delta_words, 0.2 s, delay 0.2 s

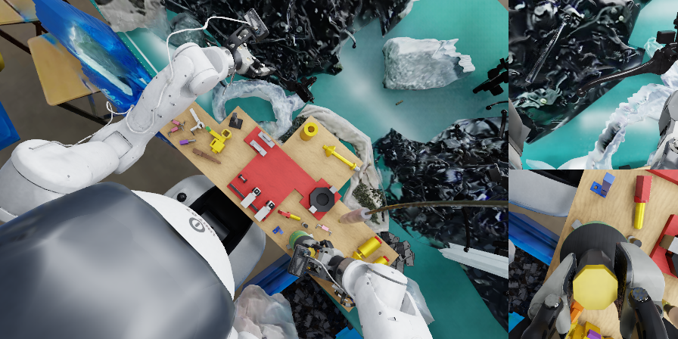R 151 786 -164, -47 86 17, 34 0 94, 28. L 24 759 405, 66 58 47, 57 2 -82, 112. Camera 985, 0 100 8, 100 0 0

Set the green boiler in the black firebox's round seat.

R right 5 up 34 away 3 tipnear 1 tipleft 1 close 28 L left 15 up 9 away 2 tipaway 8 cw 11 tipleft 2 close 1
